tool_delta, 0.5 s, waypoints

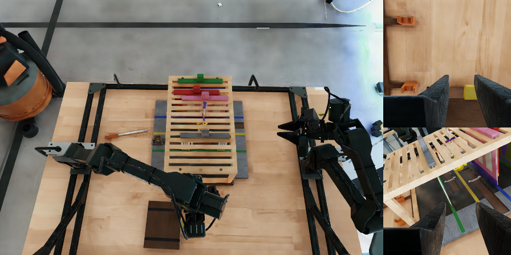R 310 833 363, -91 37 19, 32 31 90, 30. L 18 910 105, 16 98 -12, 3 -13 -99, 24. Camera 1047, 0 91 41, 100 0 0

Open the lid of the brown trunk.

R499500501500500500501 L446534549513482511501
